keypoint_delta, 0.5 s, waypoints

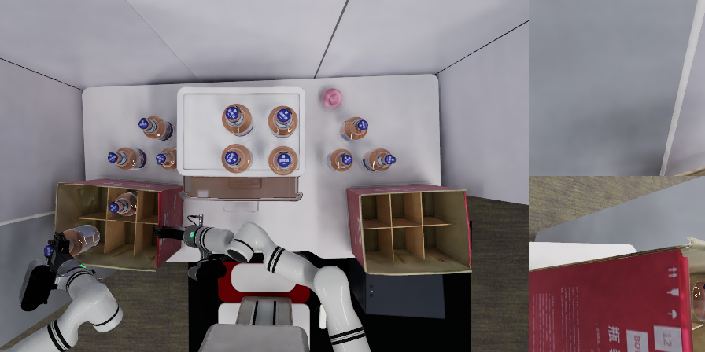R -320 1145 -179, -76 64 0, -64 -76 4, 23. L -553 1003 -207, -68 70 20, 29 0 96, 27. Camera 1400, -3 100 -2, 100 3 0

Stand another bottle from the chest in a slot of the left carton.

R500500500485483501515517499 L501629500492500473508500525
